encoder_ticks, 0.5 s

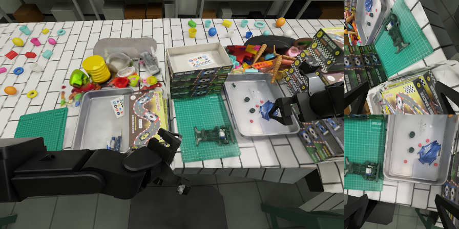R joints -51 72 78 -131 -78 -48 52, 437 -303 205, 34 7 -94, 18 -98 0, 99. L joints 32 -39 -87 128 -16 -23 -55, 347 26 134, 51 -51 -69, -61 36 -71, 99. Torso joints 12. Base. Camera 220 23 579, 49 0 -87, 0 -100 -1
1473,2869,2936,561,1166,1500,2641,99,2416,1608,1056,3506,1868,1789,1417,99,12,0,0,2048

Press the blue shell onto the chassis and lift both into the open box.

1473,2869,2936,561,1166,1500,2641,99,2416,1608,1056,3506,1868,1789,1417,99,12,25,2,2048
